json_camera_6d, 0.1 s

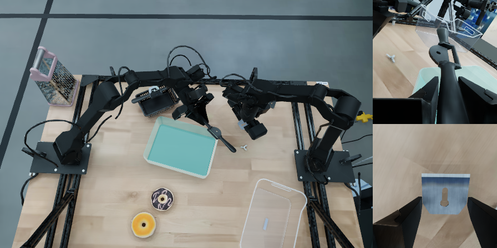R 225 0 1076, 1 42 91, 46 81 -38, 44. L 67 -8 1019, 56 82 -15, -70 37 -61, 18. Camera 1029, 1 -41 -91
{"right": {"position": [0.225, 0.000, 1.076], "rotation": [0.890, -0.416, 0.186, 0.456, 0.806, -0.378], "gripper": 0.044}, "left": {"position": [0.067, -0.008, 1.019], "rotation": [0.440, -0.442, -0.781, -0.704, 0.370, -0.606], "gripper": 0.018}}

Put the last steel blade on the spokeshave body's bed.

{"right": {"position": [0.224, -0.008, 1.049], "rotation": [0.553, -0.760, 0.342, 0.833, 0.501, -0.234], "gripper": 0.000}, "left": {"position": [0.068, -0.008, 1.019], "rotation": [0.441, -0.442, -0.781, -0.704, 0.370, -0.606], "gripper": 0.000}}
